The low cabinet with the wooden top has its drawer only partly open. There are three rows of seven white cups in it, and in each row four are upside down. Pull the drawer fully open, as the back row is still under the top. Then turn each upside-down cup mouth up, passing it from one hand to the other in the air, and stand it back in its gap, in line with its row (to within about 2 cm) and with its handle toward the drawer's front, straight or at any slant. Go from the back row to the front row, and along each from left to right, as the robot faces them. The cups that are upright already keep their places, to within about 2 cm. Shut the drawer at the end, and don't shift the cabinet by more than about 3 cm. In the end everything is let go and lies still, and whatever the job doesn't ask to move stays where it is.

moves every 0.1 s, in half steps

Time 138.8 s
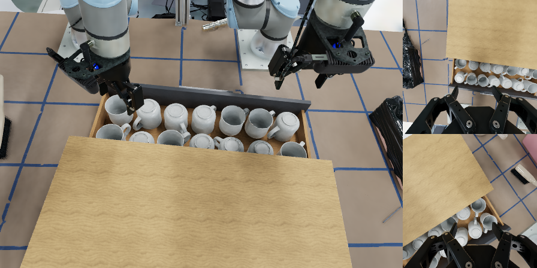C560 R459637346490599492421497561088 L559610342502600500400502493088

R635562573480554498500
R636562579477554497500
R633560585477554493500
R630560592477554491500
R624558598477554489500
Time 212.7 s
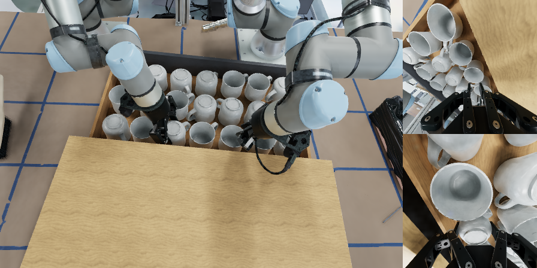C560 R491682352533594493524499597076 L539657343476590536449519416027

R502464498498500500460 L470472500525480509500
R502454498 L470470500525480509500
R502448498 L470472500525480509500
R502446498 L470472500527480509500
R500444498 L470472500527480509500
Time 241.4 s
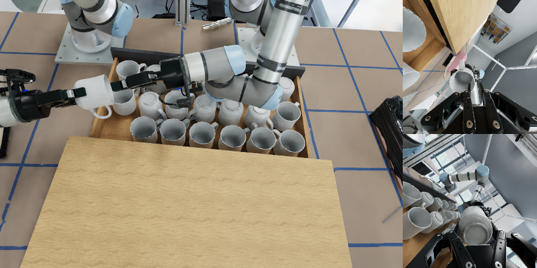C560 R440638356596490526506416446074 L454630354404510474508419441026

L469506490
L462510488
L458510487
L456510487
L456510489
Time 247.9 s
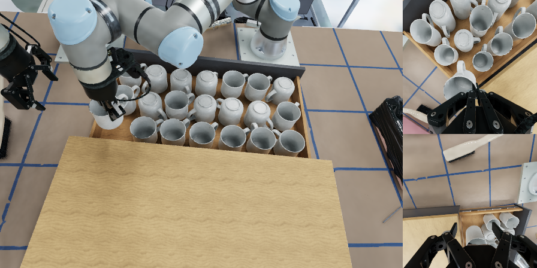C560 R413642354519598505512492599087 L450656348500600501570500428005

hold
hold
hold
hold
L498512504504498504495
L497524506511496505495
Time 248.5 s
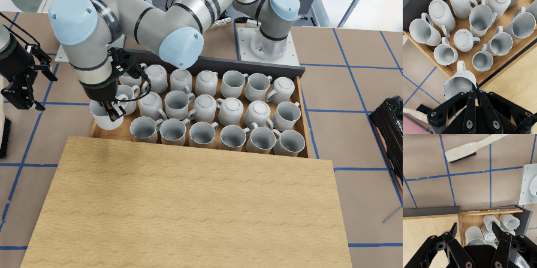C560 R412642354517598505510494599087 L451656348500600500570500428005

L497534506511496505495
L497544506508496503495
L498550504506498501495
L498552504
L498552502
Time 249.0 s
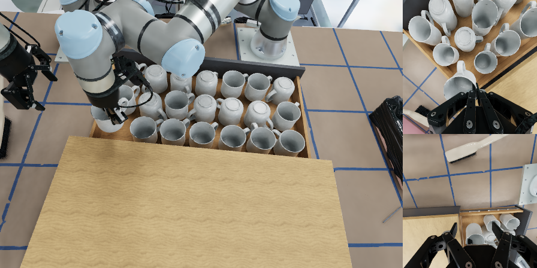C560 R412642354517598504510494599087 L450662349498600504571504430005

L498552502
L500552502
L500552502
L500552502
L500552502
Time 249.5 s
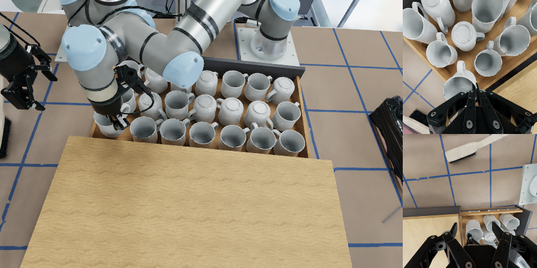C560 R412642354517598505510494599087 L450669349498600504571504430005

L500552502
L498550502
L498550502
L498544502
L498540502
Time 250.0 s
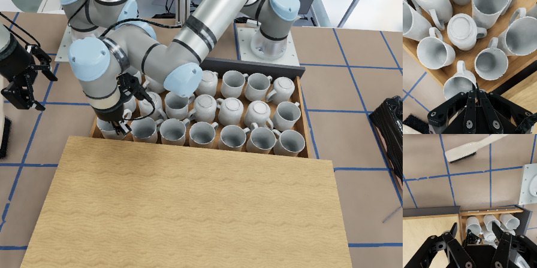C560 R412642354517598505510494599087 L450675349498600504571504430005

L500534502
L500528502
L500520502
L500514502
L500510502500500500514
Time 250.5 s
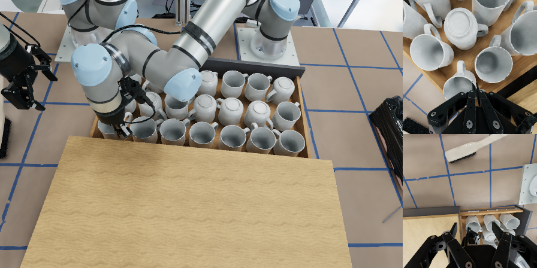C560 R412642354517598505510494599087 L450679349498600504571504430005

L498508502500500500513
L498504502500500500513
L498498500500500500513
L498486502500500500505
L498474502
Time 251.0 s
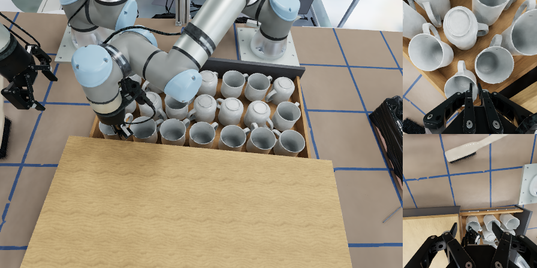C560 R412642354517598505510493599087 L450680349498600504571504430018

L498462500
L498450498
L498444498
L498442498
L498442500
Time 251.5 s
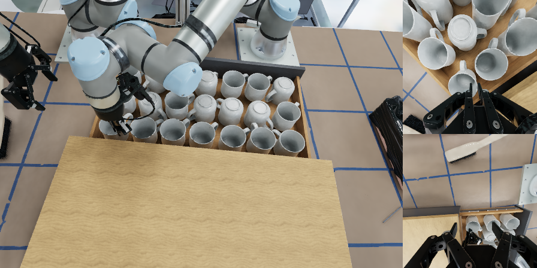C560 R412642354517598505510493599087 L450675349498600505571505430018

L500442500
L500442500500500502508
L498442500500500502508
L498442498500500502508
L500442498500500500508
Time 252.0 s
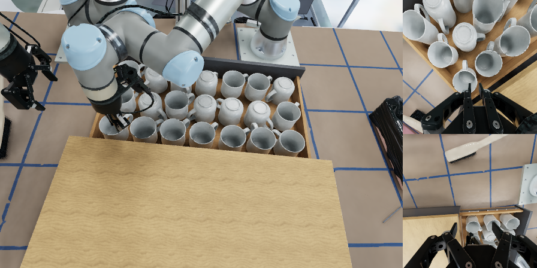C560 R412642354517598505510493599087 L450667349498600505571505430025

L500442498
L500454498
L500466498
L500476498
L500484498
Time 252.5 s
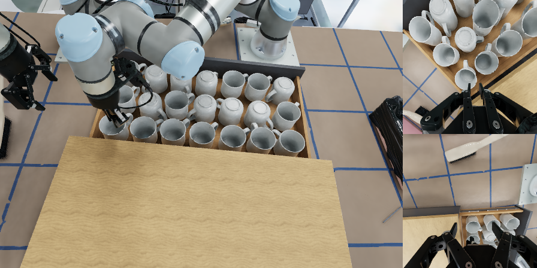C560 R412642354517598505510494599087 L450662349498600505571505430026

L500488498
L500494500
hold
hold
hold
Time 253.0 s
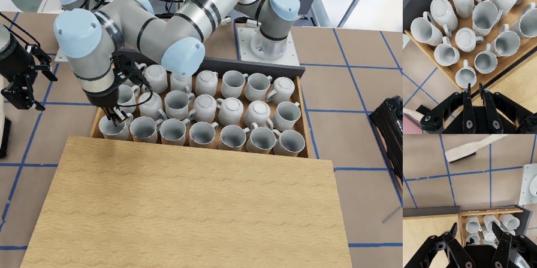C560 R412642354517598505510494599087 L450660349498600505571505430026

L500504500
L500504500
L500504500
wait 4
L504502500
L516498496
L533492490502504502500
L556486481504506502500
L581474472504510502500
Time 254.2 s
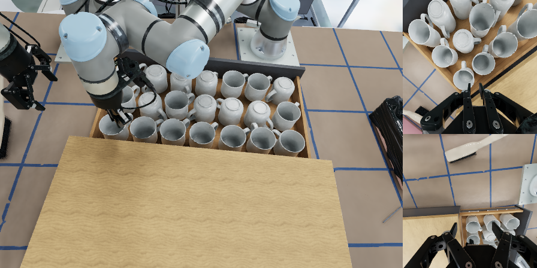C560 R412642354517598505510494599087 L453660348498600506570506429026

L607468469506512503500
L631464465508516503500
L653460466511518505500
L671456468513520507500
L688452474513522509500
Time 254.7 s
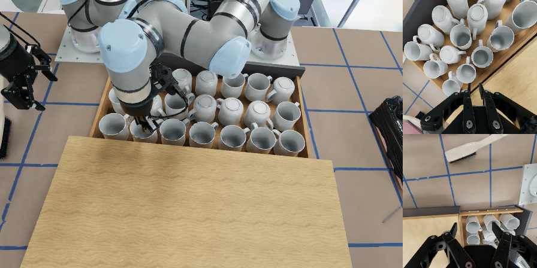C560 R412642354517598505510494599087 L473656343497599511564510424026

L703448482513524511500
L716448491514526513500
L724446504514528516500
L730446517512530519500
L731448531513530523500
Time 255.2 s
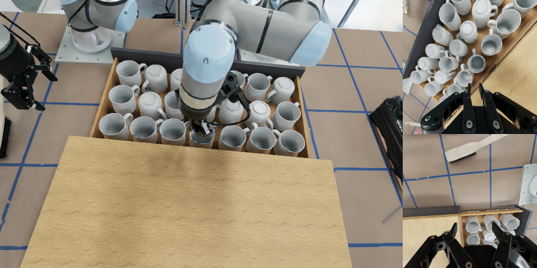C560 R412642354517598505510494599087 L506648342492598519552520417026

L729448548511530525500
L725452562507530527500
L716454575506530532500
L704456589502530534500
L691460600500528536500
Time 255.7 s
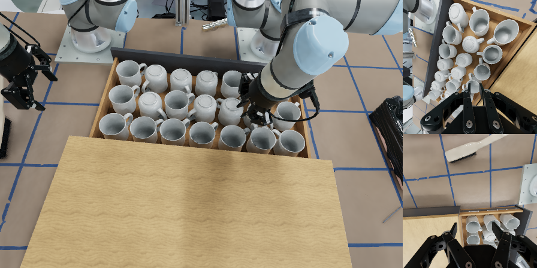C560 R412642354517598505510494599087 L537642349483595526536530412026

L674464611496528539500
L659468616492526539500
L641474620489526540500
L623478623487524540500
L605482623483522540500
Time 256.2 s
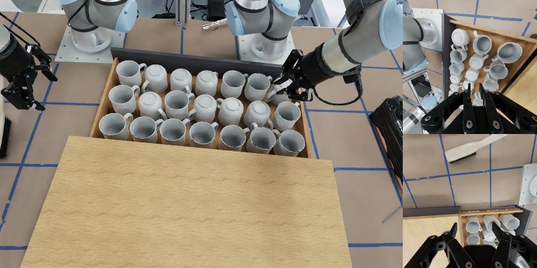C560 R412642354517598505510494599087 L564637368466590526515533407026

L586486619478522539500
L570490615476520537500
L557494608472518536500
L544498600472516534500
L533500591469514530500
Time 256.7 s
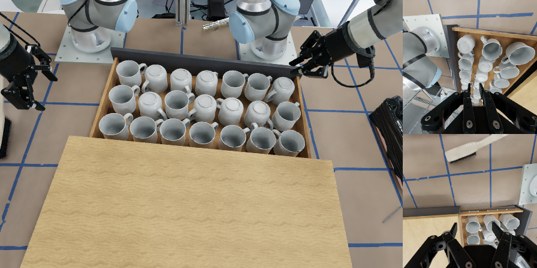C560 R412642354517598505510494599087 L575636385452585520500523403026

L522504582469512528500
L515506573469510526500
L507506564470508522500
L504508554470508520500
L501508544474506515500
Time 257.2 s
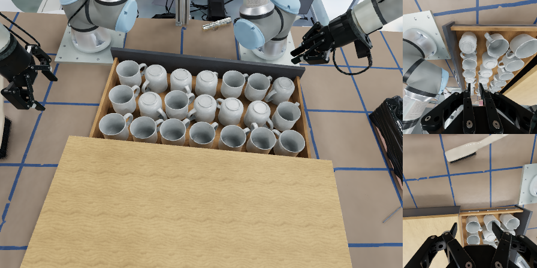C560 R412642354517598505510494599087 L577636396441580510492507401026

L498508536475506513500
L497506529479504511500
L497506523483504508500
L498504514487502506500
L499502510492502503500
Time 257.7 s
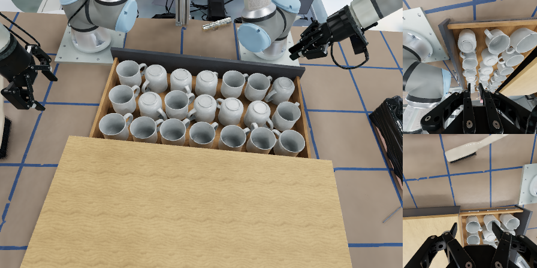C560 R412642354517598505510494599087 L577638400437578504490497401026

L499500506
hold
hold
hold
hold
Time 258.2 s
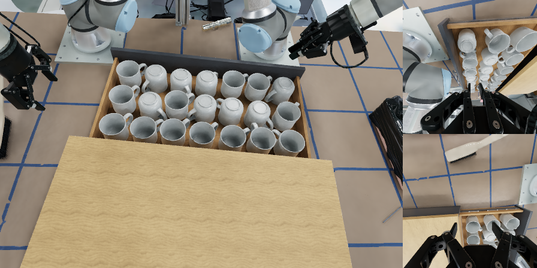C560 R412642354517598505510494599087 L577638400437578503490495401026

R507500495
R528500485502498502500
R563502467502496504500
R605504447503494506500
R655510430503490510500
R708516421503488512500
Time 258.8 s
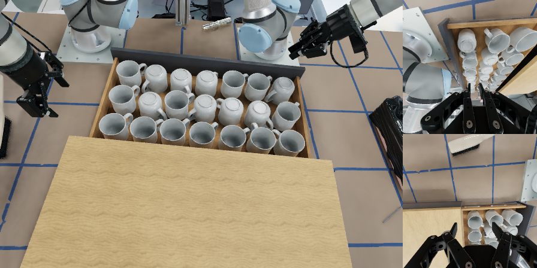C560 R424642348515599506508492599087 L576638400437578503490495401026

R761524423502486514500
R717522442501490510500
R757530456499488512500
R795540478497488512500
R742534488497490510500
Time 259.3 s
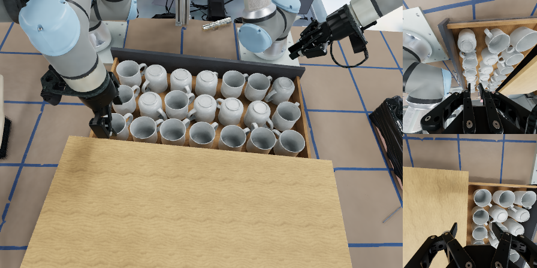C560 R460646339508599508502492600087 L576638400437578503490495401026

R789544512495488511500
R715534517497492506500
R763546544495490507500
R700536539496492504500
R752548569495492507500
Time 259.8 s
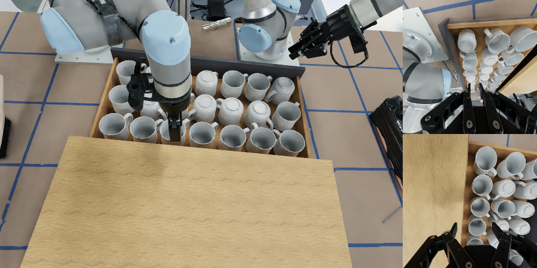C560 R497652343504600506497494600087 L577638400437578503490495401026

R692538558495494505500
R736550591493492505500
R760560623493490505500
R714550606494492503500
R720556627494492503500
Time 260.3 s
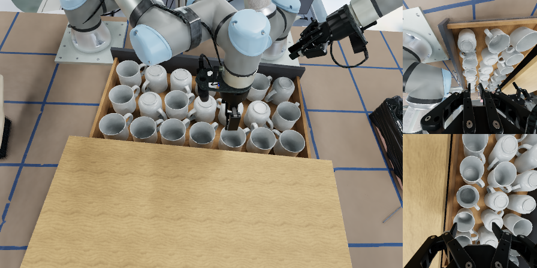C560 R529658354501600503493497600087 L577638400437578503490495401026

R705556635494492503500
R687554633494494503500
R650544613494494501500
R602530581
R560518549
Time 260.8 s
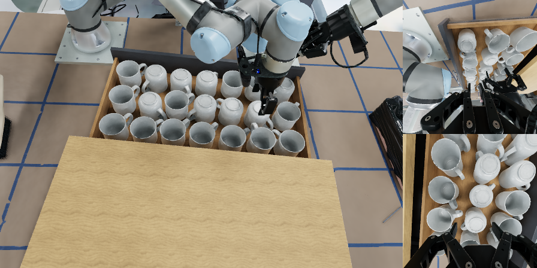C560 R557666373500600501490499599087 L577638400437578503490495401026

R531510525
R516506512
R509504505
R504502502
hold
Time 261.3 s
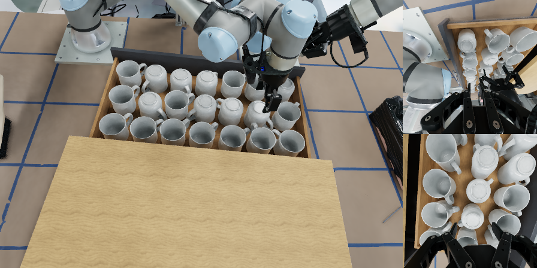C560 R560667376500600500489500599087 L577638400437578503490495401026

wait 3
R502512498 L500500498500500502500
R506524497 L498500496501500506500
R506534497 L497500494501500512500
R506542497 L495500493500500520500
R504546500 L495500491501500524500
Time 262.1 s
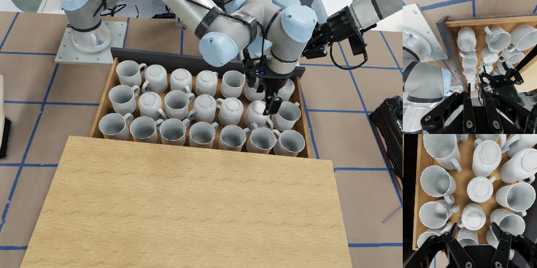C560 R561670375501600500489500599087 L576638400434575503490495401026

R502550500 L495498491501500528500
R500550502 L495498491503500530500
R498552502 L495498491504500532500
R498552502 L495498493504500532500
R498548502 L495498493504500534500
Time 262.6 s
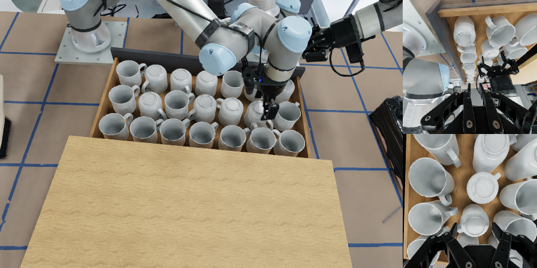C560 R561677375501600500489500599087 L575637399423563504490495401026

R498546502 L495498493502500534500
R498538502 L495498493502500534500
R498532502 L495498491502500532500
R498522502 L495496491504500536500
R498514502 L495496489505500540500
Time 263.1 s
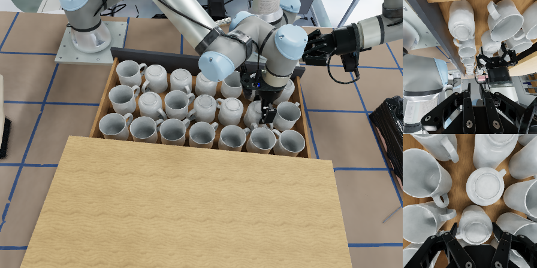C560 R561682375501600500489500599087 L574637398413549506491495401026

R498506502500500502460 L495496491505500540500
R498502502500500502460 L495496491504500538500
R498498502500500502460 L495498491502500536500
R498496500 L497498490502500534500
R500484500500500500460 L497498490502500534500
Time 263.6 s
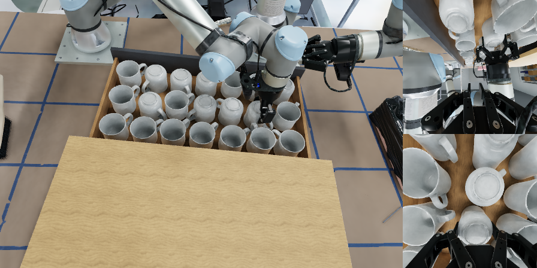C560 R561683375499600500489500599076 L573637396405530507491495400026

R500474498500500500460 L497498490504500534500
R500462498500500498460 L497498492504500534500
R502452498 L497498492504500534500
R502444498 L495498493504502534500
R502442498 L495498493504502534500
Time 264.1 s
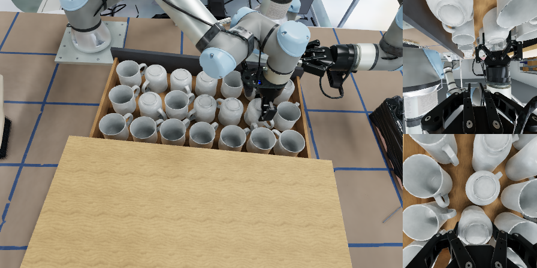C560 R561680376499600500489500599076 L573636395401515507492496400026

R502442498 L495498491504502532500
R502442498 L495498491503500528500
R502440498 L497498490503500526500
R502440498 L497498492503500522500
R502440498 L497498492502500520500
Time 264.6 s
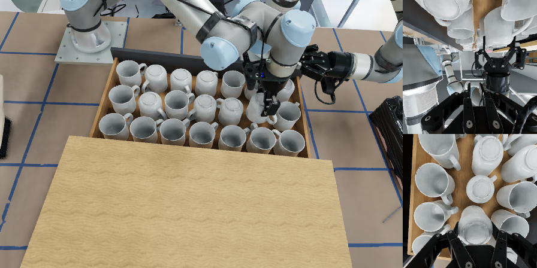C560 R561672376499600500489500599076 L572636394400498508492496400026

R502440498 L495498493502500520500
R502442498 L495498493502500518500
R500442498 L495500493502500514500
R500442498 L495500493501500510500
R498442498500498496490 L495500491
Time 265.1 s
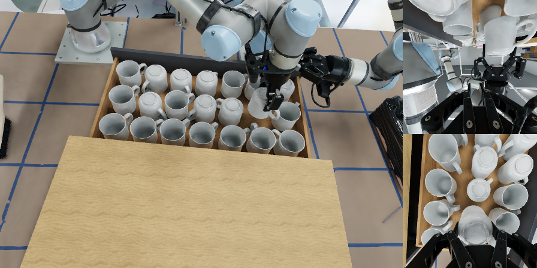C560 R561665375499600500489500599076 L572636393401490508492496400026

R498442498499496494490 L497500490
R494442499498492486490 L497500490
R492442497497486478490 L497502492
R488444497497482470490 L495502493
R486446498494478466490 L495502493
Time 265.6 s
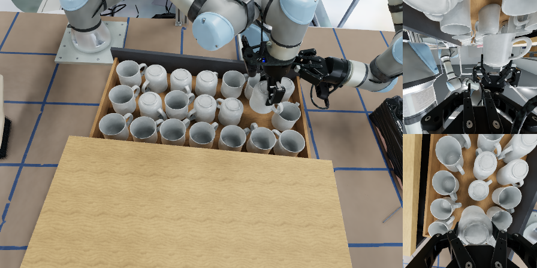C560 R560657375507600500484501599076 L571636392401489508492496400026

R484446498494476462490 L495500493
R484448498492476463490 L495500491
R484450498489474461490 L495500491
R484452498489474461490 L495500491
R486456500487474461490 L495502493
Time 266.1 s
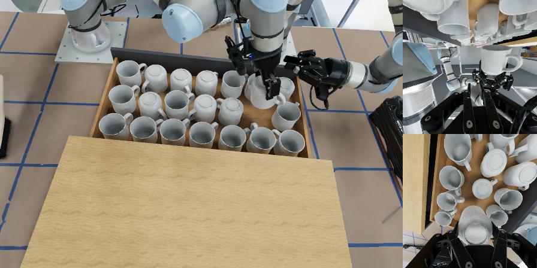C560 R558651375524597498474508596076 L570636391401489508492496400026

R486458500487476461490 L497502492
R488460499485476461490 L497502492
R488462499485476461490 L497500492
R488464499485476461490 L495500491
R490466499483476462490 L495500491
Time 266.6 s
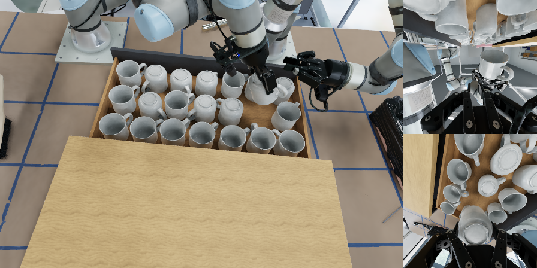C560 R556646375545589496464521591076 L570636390401489508492496400026

R490468499483478462490 L495500491
R492468499481478462490 L495500493
R492470499481478462490 L495502493
R492472499480478464490 L495502493
R492472499480480464490 L497502492
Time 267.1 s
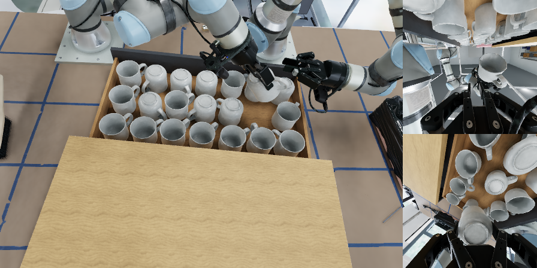C560 R555643375561579495459536584076 L569636388401489508492496400026

R494474499477480462490 L497500492
R494476499477482462490 L497500492
R494476499475482463490 L495500491
R494478501475482463490 L495500491
R494478501475484463490 L495502491
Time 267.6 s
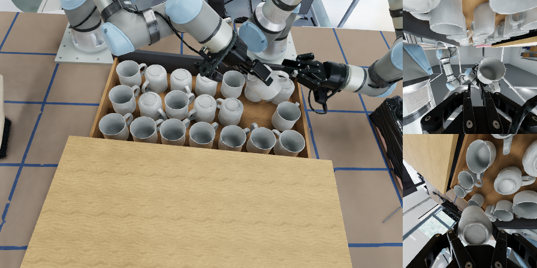C560 R554640375576565494460553575076 L569636387401489508492496400026

R494482501475484463490 L495502493
R496484500475484463490 L495502493
R496484500474486465490 L495500493
R496484500474486465490 L497500492
R494486501472488465490 L497500490
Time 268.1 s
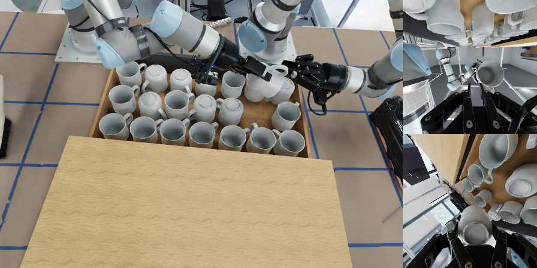C560 R554638375586551493466568565076 L568636386401489508492496400026

R494486501472488465490 L497500490
R494488503479492472490 L497500492
R494488503479492472490 L497500494
R496488502479492472490 L495502495
R496490500483494478490 L497502494
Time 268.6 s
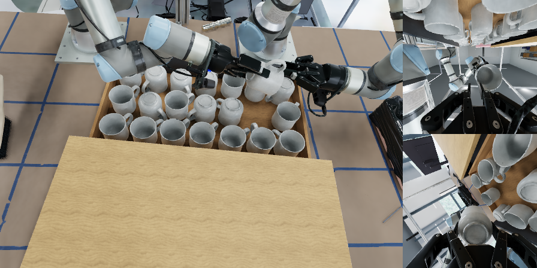C560 R553636375594534492476581554076 L567636385401489508492496400026

R496490500481494476490 L497502494
R496490500479494474490 L497500494
R496492500481496478490 L498500496
R496490500481496476490 L497500494
R496488500479496476490 L497500494
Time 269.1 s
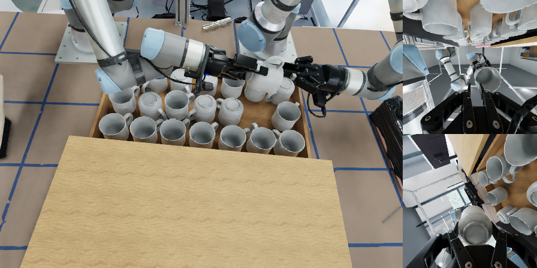C560 R553635375597522492484588545076 L567636384401489508492496400026

R496488500483496478490 L497500494
R494488501484498482490 L497500494
R494488501488498485490 L497500494
R496490500491498489490 L498502496
R496492500493500493490
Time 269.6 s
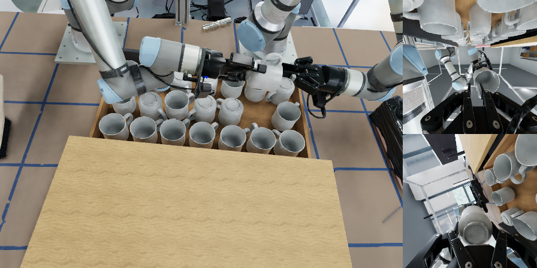C560 R552634375599512492492592539076 L567636384401489508492496400026

R498494500495500495490
R498496500
R498496500
hold
hold
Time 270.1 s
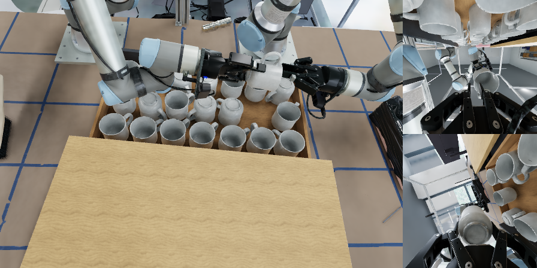C560 R552634375599510491494592538076 L567637383401489508492496400026

hold
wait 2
L488498499
L478496501
L466496500
L460494503
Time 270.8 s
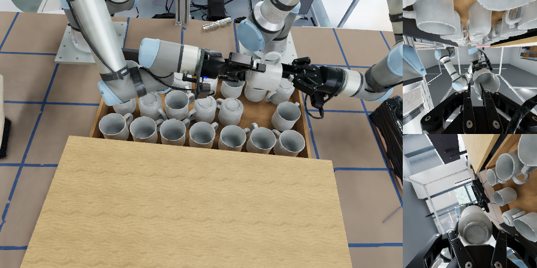C560 R552634375599510491494592538076 L565637383401489508492496400026

L454494503
L452494504
L454494503
L458494505
L464494504
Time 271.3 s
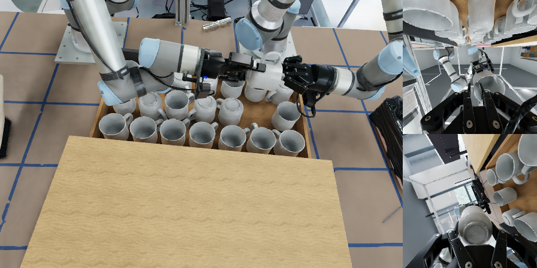C560 R552633375599510491494593537076 L558636384401489508492496400026

L472496503
L480496502
L488498501
L494498501
L496498500500500498474
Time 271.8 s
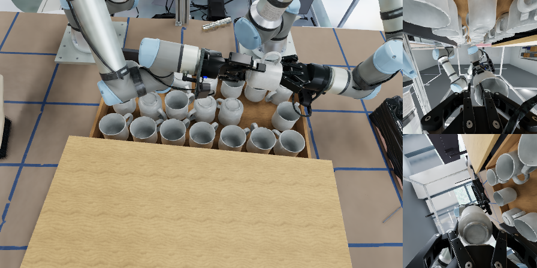C560 R552633375599510491494593537076 L555636384401489508492496400026

L498498500500500498474
L498498500500500498474
hold
L500500500500500500487
L500500502500500500492
